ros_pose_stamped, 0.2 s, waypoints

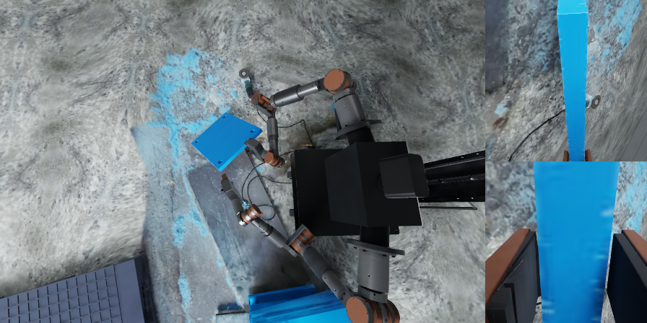R 399 -293 311, 53 -54 -65, 45 -47 76, 26. L 520 -72 366, 28 -73 -63, 40 -51 76, 72. Camera 444 62 1497, -1 -21 -98, -100 3 0
right_pose: {position: {x: 0.3991, y: -0.2925, z: 0.3111}, orientation: {x: 0.843, y: 0.342, z: 0.159, w: 0.384}}
right_gripper: {position: 0.0259}
left_pose: {position: {x: 0.5199, y: -0.0719, z: 0.3663}, orientation: {x: 0.867, y: 0.249, z: 0.037, w: 0.429}}
left_gripper: {position: 0.0720}

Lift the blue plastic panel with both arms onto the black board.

right_pose: {position: {x: 0.3988, y: -0.2930, z: 0.3108}, orientation: {x: 0.841, y: 0.346, z: 0.157, w: 0.385}}
right_gripper: {position: 0.0000}
left_pose: {position: {x: 0.5024, y: -0.1022, z: 0.3654}, orientation: {x: 0.860, y: 0.256, z: 0.009, w: 0.442}}
